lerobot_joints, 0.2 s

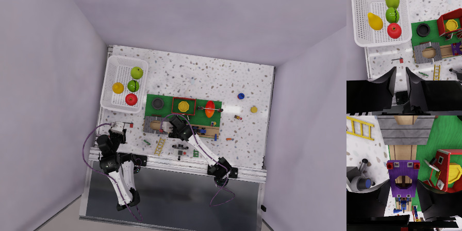R joints 51 111 91 -54 -12 -39, 245 19 85, -1 33 -95, 100 2 0, 62. L joints 26 47 61 -60 24 22, 205 336 238, 75 -10 -65, -12 -99 0, 25. Camera 274 52 1429, 4 1 -100, 13 -99 -1
{"right_j1.pos": 50.8, "right_j2.pos": 111.4, "right_j3.pos": 91.0, "right_j4.pos": -54.4, "right_j5.pos": -12.4, "right_j6.pos": -39.1, "right_grip.pos": 71, "left_j1.pos": 25.6, "left_j2.pos": 46.6, "left_j3.pos": 61.2, "left_j4.pos": -60.5, "left_j5.pos": 24.5, "left_j6.pos": 22.5, "left_grip.pos": 29}

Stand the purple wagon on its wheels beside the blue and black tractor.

{"right_j1.pos": 51.1, "right_j2.pos": 112.2, "right_j3.pos": 88.5, "right_j4.pos": -51.2, "right_j5.pos": -12.5, "right_j6.pos": -38.6, "right_grip.pos": 58, "left_j1.pos": 25.6, "left_j2.pos": 46.6, "left_j3.pos": 61.2, "left_j4.pos": -60.5, "left_j5.pos": 24.5, "left_j6.pos": 22.5, "left_grip.pos": 27}
